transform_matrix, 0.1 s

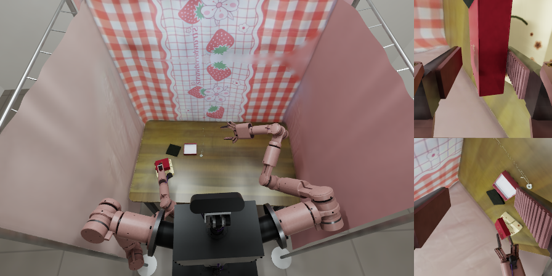R 542 -91 209, 36 72 -59, -65 -26 -71, 64. L 396 293 76, 81 20 -55, -53 -13 -84, 43. Camera -191 27 1330, 53 -1 -85, -5 -100 -1
right matrix: 0.665 -0.654 0.359 0.542 -0.644 -0.260 0.720 -0.091 -0.378 -0.710 -0.594 0.209; gripper: 0.064
left matrix: 0.243 -0.530 0.813 0.396 -0.970 -0.134 0.203 0.293 0.001 -0.838 -0.546 0.076; gripper: 0.043

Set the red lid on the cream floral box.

right matrix: 0.668 -0.651 0.360 0.541 -0.644 -0.263 0.718 -0.089 -0.373 -0.712 -0.595 0.209; gripper: 0.065
left matrix: 0.242 -0.530 0.812 0.394 -0.970 -0.133 0.203 0.292 0.001 -0.837 -0.547 0.071; gripper: 0.047
